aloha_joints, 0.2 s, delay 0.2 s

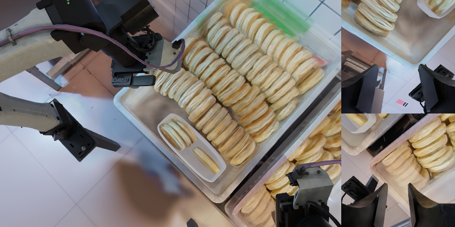R joints 8 78 82 -77 -17 -42, 245 -250 227, 25 33 -91, 79 -61 -1, 33. L joints -17 80 81 -72 14 34, 254 210 215, 23 -33 -92, -81 -59 1, 66. Camera 149 -7 795, 15 15 -98, 70 -72 0
[-0.297, 1.399, 1.417, -1.253, 0.246, 0.597, 0.75, 0.132, 1.358, 1.432, -1.341, -0.300, -0.730, 0.38]

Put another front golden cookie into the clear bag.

[-0.292, 1.381, 1.449, -1.286, 0.247, 0.574, 0.75, 0.132, 1.358, 1.432, -1.341, -0.300, -0.730, 0.40]
